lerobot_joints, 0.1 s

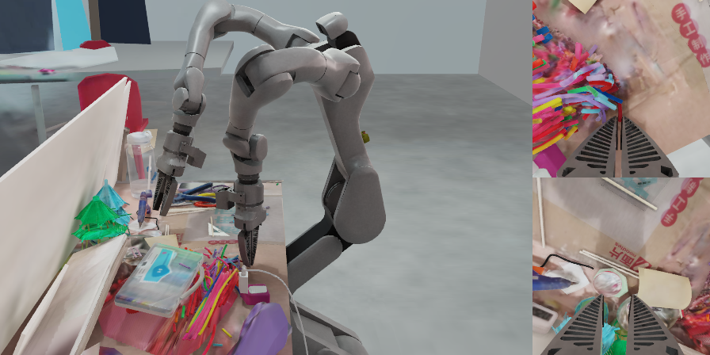R joints 49 -27 -138 -115 -31 15 36, 354 -37 104, 31 15 -94, -42 91 1, 44. L joints -49 50 155 -141 -131 28 44, 110 194 28, 0 0 -100, -58 -81 0, 5. Base. Camera 272 1745 845, -13 -93 -34, -99 13 0
{"right_j1.pos": 48.8, "right_j2.pos": -27.0, "right_j3.pos": -138.4, "right_j4.pos": -115.4, "right_j5.pos": -31.0, "right_j6.pos": 14.8, "right_j7.pos": 35.7, "right_grip.pos": 36, "left_j1.pos": -48.8, "left_j2.pos": 50.4, "left_j3.pos": 155.1, "left_j4.pos": -141.2, "left_j5.pos": -130.8, "left_j6.pos": 27.5, "left_j7.pos": 43.9, "left_grip.pos": 4, "forward.pos": 0.0, "left.pos": 0.0, "turn_left.pos": 0.0}

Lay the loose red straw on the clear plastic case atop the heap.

{"right_j1.pos": 48.8, "right_j2.pos": -27.0, "right_j3.pos": -138.4, "right_j4.pos": -115.4, "right_j5.pos": -31.0, "right_j6.pos": 14.8, "right_j7.pos": 35.7, "right_grip.pos": 38, "left_j1.pos": -48.6, "left_j2.pos": 50.2, "left_j3.pos": 154.6, "left_j4.pos": -141.3, "left_j5.pos": -131.2, "left_j6.pos": 27.2, "left_j7.pos": 44.4, "left_grip.pos": 1, "forward.pos": 0.0, "left.pos": 0.0, "turn_left.pos": 0.0}
